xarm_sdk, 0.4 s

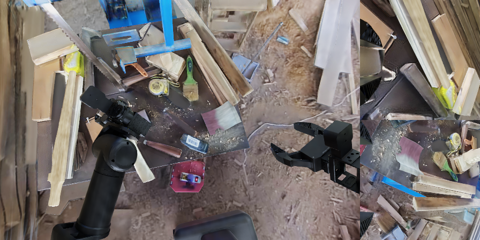R 440 -204 154, 64 30 -71, 42 -91 0, 94. L 664 338 82, 48 52 -71, 73 -69 -1, 46. Camera 391 121 755, 26 -6 -96, -22 -98 0
right.set_servo_cartesian([439.9, -203.9, 153.9, -179.8, -44.9, 24.9])
right.set_gripper_position(847)
left.set_servo_cartesian([663.7, 337.6, 81.5, -179.4, -45.1, 46.3])
left.set_gripper_position(415)

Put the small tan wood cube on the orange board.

right.set_servo_cartesian([439.9, -203.6, 153.9, -179.9, -44.9, 24.9])
right.set_gripper_position(850)
left.set_servo_cartesian([636.2, 390.7, 66.5, -180.3, -45.2, 66.3])
left.set_gripper_position(198)
